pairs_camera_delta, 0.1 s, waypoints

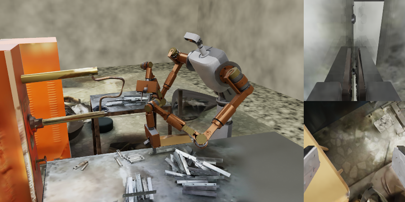R -51 -1 2019, -13 98 -12, -96 -9 26, 50. L 15 298 1600, 12 92 38, -31 -33 89, 2. Camera 855, 0 -94 -34

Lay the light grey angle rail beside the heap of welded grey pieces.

R: position x=-1 y=+1 z=-3 rotation rx=+0.3 ry=+0.2 rz=-0.2 grip=+1 | L: position x=+4 y=+3 z=+3 rotation rx=-0.2 ry=+0.4 rz=-0.6 grip=-2
